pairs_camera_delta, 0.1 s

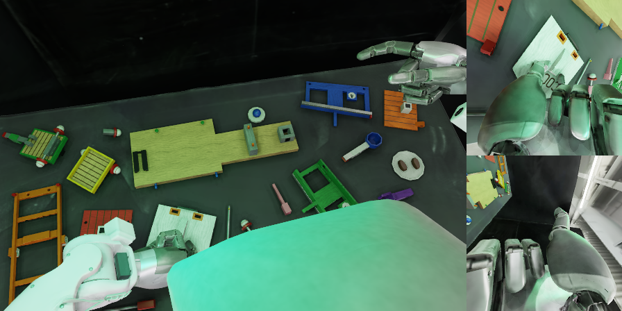R 246 -134 596, -96 27 1, 13 51 -85, 95, tips -61 -42 198, -63 -158 198, -25 -78 97, -5 -81 91, 14 -86 82. L -121 185 764, 15 -36 92, 98 20 -8, 32, tips -47 75 196, -47 116 197, -27 76 99, -5 78 94, 13 84 84. Camera 799, 0 -42 -91

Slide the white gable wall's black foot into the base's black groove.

R: position x=+0 y=+0 z=+0 | L: position x=+1 y=+0 z=+3 rotation rx=+0.1 ry=+0.4 rz=-0.2 grip=-13 thumb thumb_x=+1 thumb_y=+3 thumb_z=-1 index index_x=+1 index_y=-4 index_z=-1
